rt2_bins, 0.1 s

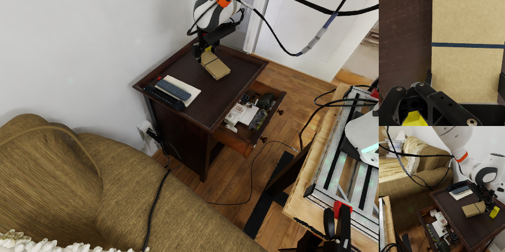R 679 -108 42, -2 -6 -100, 27 96 -6, 80. Camera 235 540 587, 38 -43 -82, -78 -63 -4

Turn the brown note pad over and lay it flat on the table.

0 127 128 136 119 117 122 140
